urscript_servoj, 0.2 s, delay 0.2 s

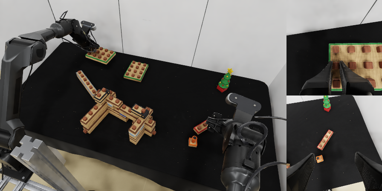R joints -7 48 -32 -2 36 2, 233 -345 225, 66 -10 -75, -16 -99 0, 79. L joints 3 133 -113 -5 44 13, 575 332 98, 47 -3 -88, -11 -99 -2, 13. Camera -133 -193 736, 60 20 -77, 32 -95 0
servoj([-0.1167, 0.8381, -0.5529, -0.0368, 0.6305, 0.0353]) # right
rq_move(56) # right
servoj([0.0457, 2.3253, -1.9673, -0.0936, 0.7676, 0.2310]) # left
rq_move(222) # left

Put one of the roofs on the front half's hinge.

rq_move(54) # right
servoj([-0.0306, 2.2583, -1.9594, -0.1431, 0.8564, 0.3330]) # left
rq_move(255) # left
